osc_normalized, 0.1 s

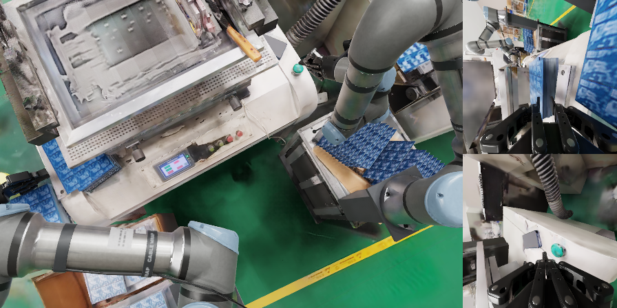R 549 -296 -119, 69 28 -67, -62 -26 -74, 0. L 551 647 -107, 13 -92 -37, -6 37 -93, 26. Camera 183 153 858, 17 -8 -98, -42 -91 0

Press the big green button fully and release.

[0.001, -0.002, -0.051, 0.000, 0.000, 0.000, 1.00, 0.000, 0.000, 0.000, 0.000, 0.000, 0.000, 0.40]
